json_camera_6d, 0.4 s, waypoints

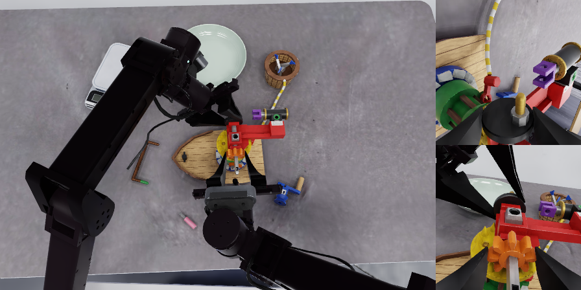R 37 27 639, 0 -85 53, 99 -8 -12, 39. L 28 -55 665, 71 39 58, 69 -28 -66, 39. Camera 748, 0 -32 -95
{"right": {"position": [0.037, 0.027, 0.639], "rotation": [-0.140, -0.528, -0.838, 0.990, -0.075, -0.118], "gripper": 0.039}, "left": {"position": [0.028, -0.055, 0.665], "rotation": [0.097, -0.879, 0.467, 0.694, -0.277, -0.665], "gripper": 0.039}}

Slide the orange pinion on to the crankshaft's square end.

{"right": {"position": [0.036, 0.022, 0.640], "rotation": [-0.146, -0.531, -0.835, 0.989, -0.087, -0.118], "gripper": 0.000}, "left": {"position": [0.028, -0.056, 0.664], "rotation": [0.093, -0.880, 0.466, 0.693, -0.279, -0.665], "gripper": 0.000}}
